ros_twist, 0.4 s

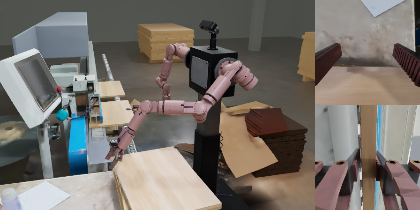R 378 -575 30, 100 1 3, -3 0 100, 19. L 728 416 162, 57 0 -82, 0 -100 0, 80. Camera 935 1679 923, -32 -88 -34, -94 34 0

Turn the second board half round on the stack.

right_twist: {linear: {x: -0.030, y: 0.000, z: 0.000}, angular: {x: 0.00, y: 0.05, z: 0.00}}
right_gripper: {position: 0.045}
left_twist: {linear: {x: 0.001, y: -0.001, z: -0.037}, angular: {x: 0.00, y: 0.00, z: 0.00}}
left_gripper: {position: 0.081}
